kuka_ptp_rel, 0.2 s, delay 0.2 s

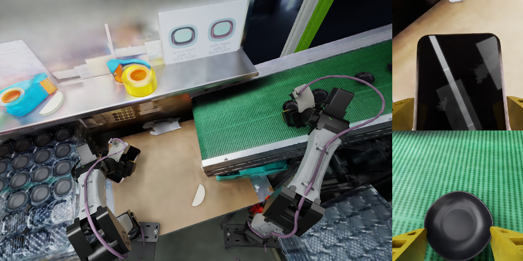R joints -31 89 95 -53 -30 -46, 388 -366 307, 77 12 -63, 34 -91 25, 55. L joints 31 66 39 -36 30 48, 261 294 106, 59 -22 -78, -39 -92 -4, 78. Camera -90 -33 927, 52 3 -85, 3 -100 -2

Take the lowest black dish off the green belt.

R: PTP_REL {A1 1.08, A2 -0.22, A3 1.08, A4 -2.37, A5 -0.92, A6 -0.48}
R: GRIP(48.0)
L: PTP_REL {A1 -0.39, A2 -2.18, A3 3.59, A4 -4.52, A5 -0.76, A6 -2.02}
L: GRIP(71.5)
